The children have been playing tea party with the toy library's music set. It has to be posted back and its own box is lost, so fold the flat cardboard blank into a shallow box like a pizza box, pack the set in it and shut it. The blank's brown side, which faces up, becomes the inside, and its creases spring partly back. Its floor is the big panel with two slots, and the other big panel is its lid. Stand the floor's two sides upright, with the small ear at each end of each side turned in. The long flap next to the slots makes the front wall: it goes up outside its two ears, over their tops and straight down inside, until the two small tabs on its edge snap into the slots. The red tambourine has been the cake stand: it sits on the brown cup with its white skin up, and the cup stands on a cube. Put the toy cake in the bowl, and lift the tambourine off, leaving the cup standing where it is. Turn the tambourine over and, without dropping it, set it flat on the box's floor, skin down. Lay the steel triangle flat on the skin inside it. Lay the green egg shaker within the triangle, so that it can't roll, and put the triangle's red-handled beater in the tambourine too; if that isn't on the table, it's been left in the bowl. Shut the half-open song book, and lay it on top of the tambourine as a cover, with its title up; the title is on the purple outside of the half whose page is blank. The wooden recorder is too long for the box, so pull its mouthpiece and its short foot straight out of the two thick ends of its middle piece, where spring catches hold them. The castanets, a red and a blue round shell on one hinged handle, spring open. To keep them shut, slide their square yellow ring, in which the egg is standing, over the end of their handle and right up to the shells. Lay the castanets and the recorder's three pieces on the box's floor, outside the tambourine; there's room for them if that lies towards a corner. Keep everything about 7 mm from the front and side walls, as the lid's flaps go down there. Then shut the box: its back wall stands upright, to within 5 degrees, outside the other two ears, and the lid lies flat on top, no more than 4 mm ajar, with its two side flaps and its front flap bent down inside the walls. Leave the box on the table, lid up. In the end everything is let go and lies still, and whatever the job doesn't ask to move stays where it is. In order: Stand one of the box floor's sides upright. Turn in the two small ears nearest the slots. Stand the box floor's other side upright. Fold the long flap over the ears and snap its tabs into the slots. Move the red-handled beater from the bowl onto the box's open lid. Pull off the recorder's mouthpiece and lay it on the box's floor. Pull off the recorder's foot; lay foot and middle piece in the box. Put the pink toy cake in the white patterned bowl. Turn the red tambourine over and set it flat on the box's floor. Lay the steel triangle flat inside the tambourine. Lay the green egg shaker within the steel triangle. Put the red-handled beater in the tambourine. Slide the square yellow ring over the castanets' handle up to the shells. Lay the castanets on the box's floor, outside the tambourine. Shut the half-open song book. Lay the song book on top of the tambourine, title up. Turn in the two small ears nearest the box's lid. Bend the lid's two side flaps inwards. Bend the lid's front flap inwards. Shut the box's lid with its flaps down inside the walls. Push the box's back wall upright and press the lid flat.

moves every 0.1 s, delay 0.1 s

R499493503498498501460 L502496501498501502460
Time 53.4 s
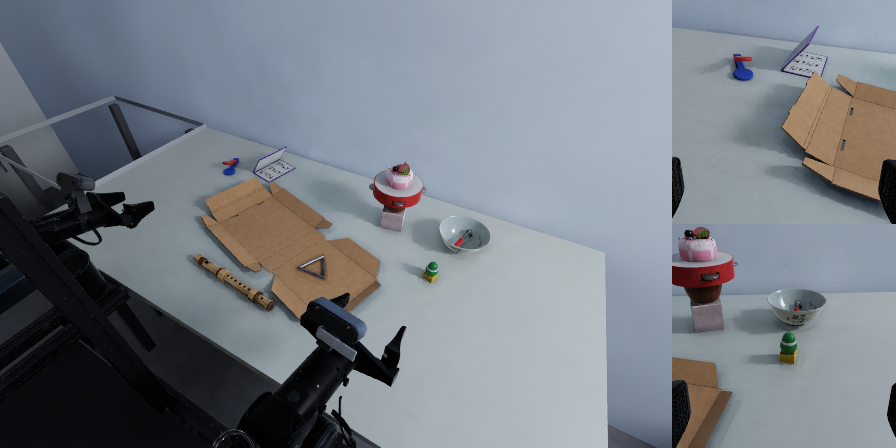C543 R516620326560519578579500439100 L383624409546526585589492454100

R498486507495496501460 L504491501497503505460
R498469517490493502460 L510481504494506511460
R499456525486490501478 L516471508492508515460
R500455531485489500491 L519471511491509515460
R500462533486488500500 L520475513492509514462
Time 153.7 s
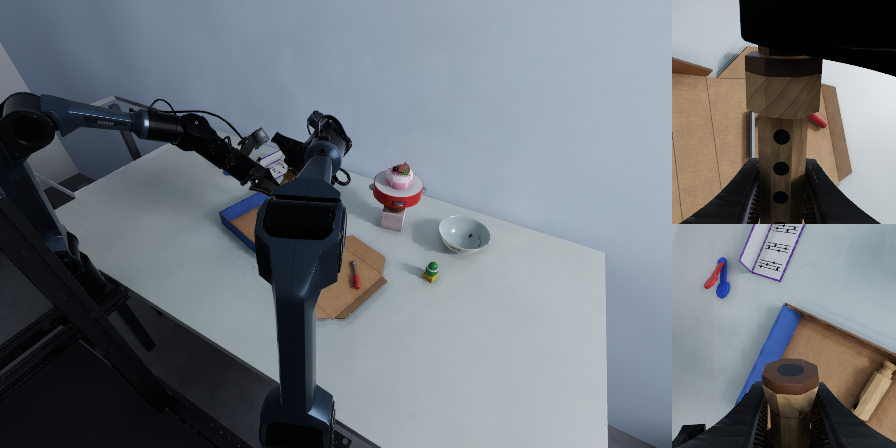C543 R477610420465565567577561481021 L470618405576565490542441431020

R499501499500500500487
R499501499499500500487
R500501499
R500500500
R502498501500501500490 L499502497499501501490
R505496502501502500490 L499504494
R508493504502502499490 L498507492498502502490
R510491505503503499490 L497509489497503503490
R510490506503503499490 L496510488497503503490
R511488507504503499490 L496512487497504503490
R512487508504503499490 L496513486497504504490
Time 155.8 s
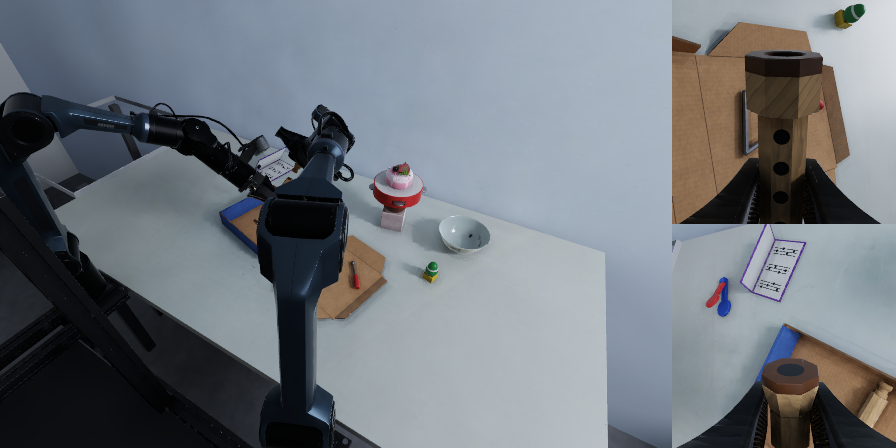C543 R480607423468563571577561481021 L469621400573567486541441431020

R505493501 L498506498
R503494501 L499503499
R501496500
hold
hold
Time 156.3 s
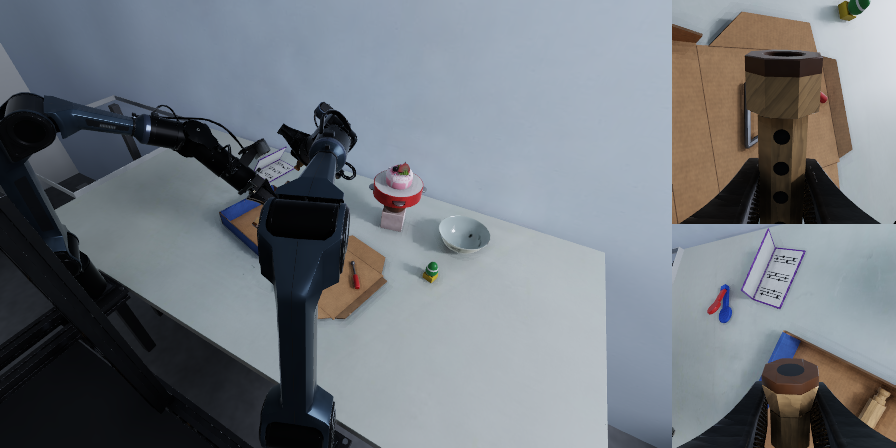C543 R481605423469562572577561481021 L468623400572568485541440431020

hold
hold
R499507501497500501490 L496499494500501500490
R499514502495500502490 L492499487500503500490
R498526503490502505490 L486498475500505500490
R497539503486502506490 L482495465501508499490
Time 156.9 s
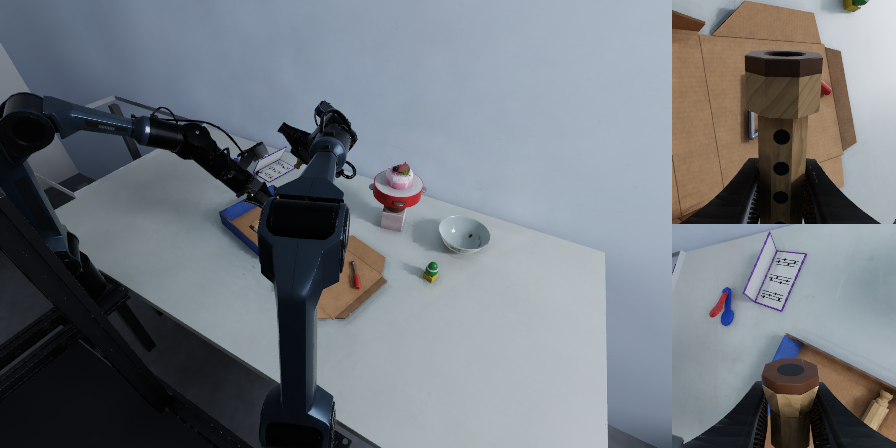C543 R481606425468562572576562480021 L466625397570569483541441430020

R497541502485502506490 L484493465501508498490
R497545500484502506490 L487494471500507498490
R497547500483502507490 L490494477500505498490
R497542499484502506490 L492494483500503498490
R497545498483503506490 L496494489
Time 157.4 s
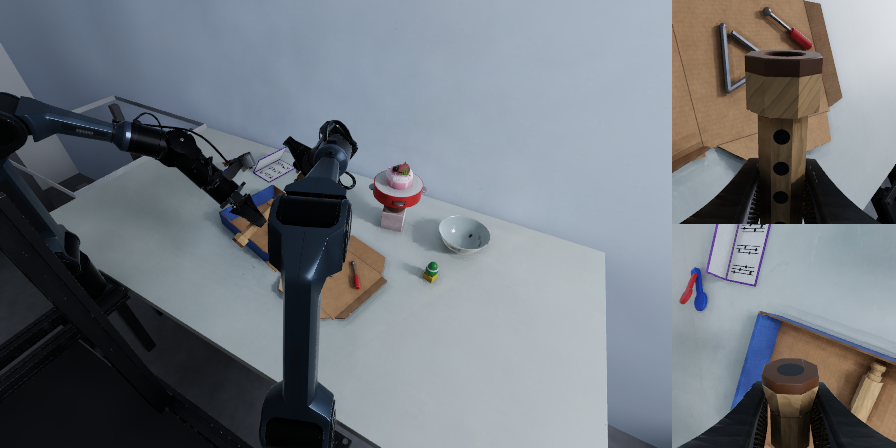C543 R481620426465570562569564466021 L460625387569569477535441427020

R498545496483503505490 L499494494
R498542496484503505490 L501494497
R498539494485503504490 L501494497
R498534494487502504490 L501494497
R498529494489502503490 L501495498
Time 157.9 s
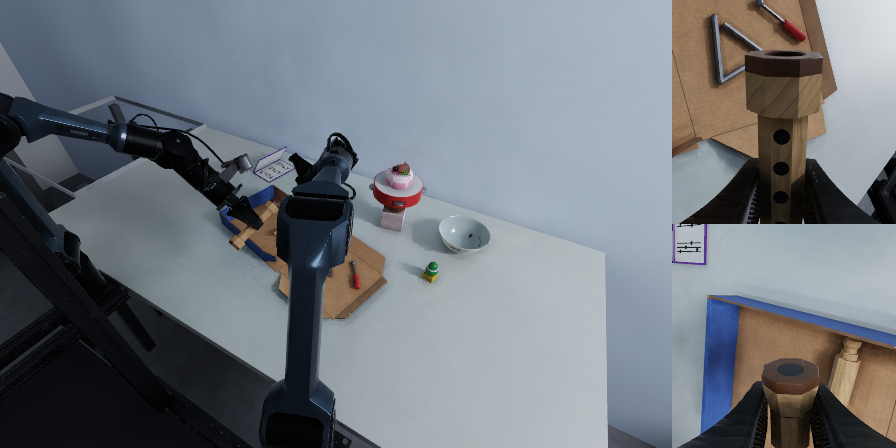C543 R480635426462578550561561450021 L459624385569568476533441427020

R498525494490501502490 L501498500
R499521494491501502490 L500499500
R499518494492500501490
R499517494493500501490
R499517494493500501490
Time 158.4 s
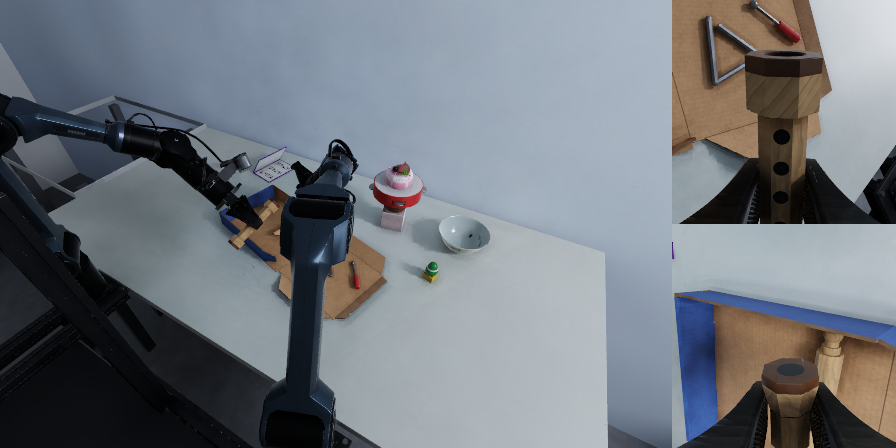C543 R480641425461580545558559444021 L459623384570567476533440427020

R499517494493501501490
R499517494493501501490
R500514494494500500490
R499511494495499500490
R499509495496499500490
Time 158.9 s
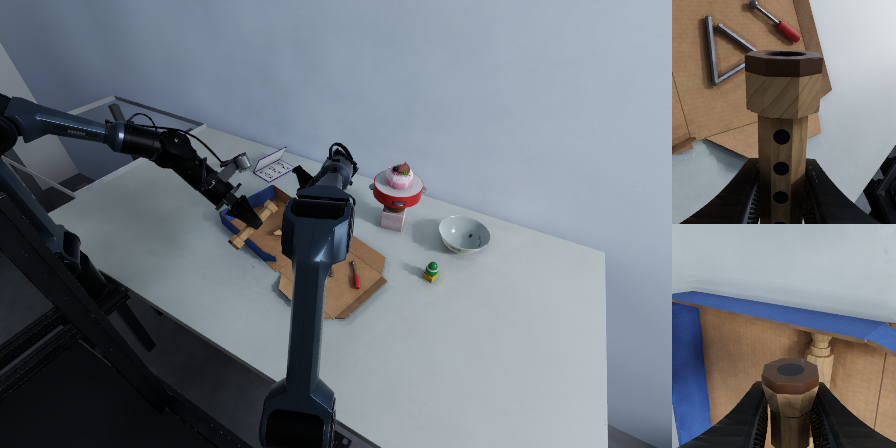C543 R480644425461582542556558441021 L459623384570568476533440427020

R499508495496499500490
R499508495496499500490
R499508495496499500490
R500507495497499500490
R500505497
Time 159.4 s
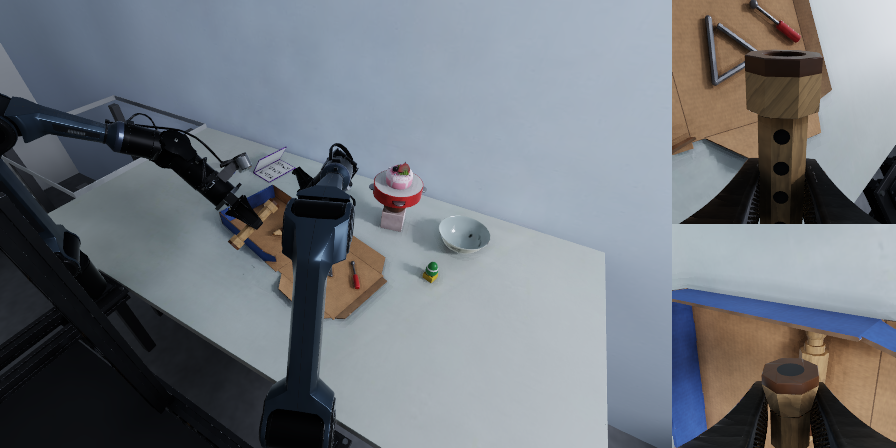C543 R479645424460583540557556440021 L459623384570568476533440427020

R500502499
hold
hold
hold
hold
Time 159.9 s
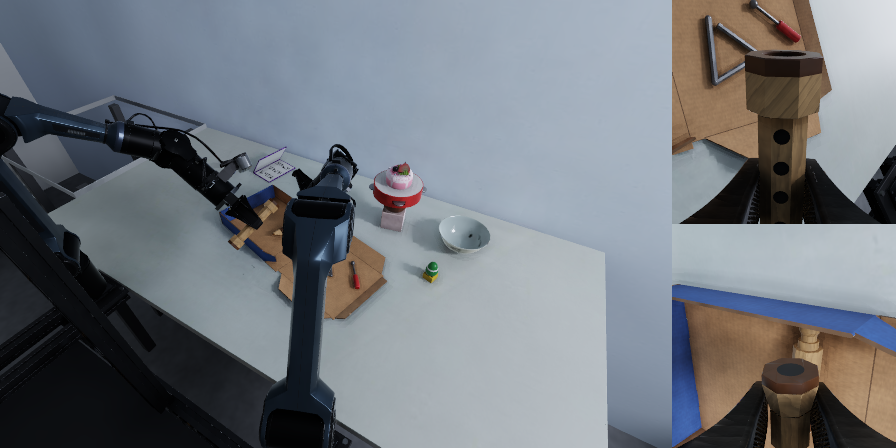C543 R479646424460583539557556440021 L459623384570568476533440427020

R499502500
R499504500499500501490
R499512501
R498519501499499502490
R498521502
R499520503
R499517503
